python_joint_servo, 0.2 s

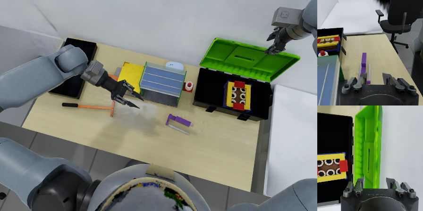R joints -103 -70 45 66 66 -3 -52, 675 -299 325, 34 0 -94, 94 0 34, 49. L joints 122 14 -78 -106 -58 -4 66, 338 147 229, -15 -81 -57, -98 18 -1, 36. Camera 124 8 948, 30 8 -95, 25 -97 0
right.servo_j([-1.805, -1.224, 0.781, 1.147, 1.156, -0.055, -0.914])
right.gripper.move(0.049)
left.servo_j([2.132, 0.249, -1.358, -1.854, -1.020, -0.073, 1.147])
left.gripper.move(0.036)

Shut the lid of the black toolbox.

right.gripper.move(0.050)
left.servo_j([2.121, 0.236, -1.361, -1.846, -1.018, -0.069, 1.167])
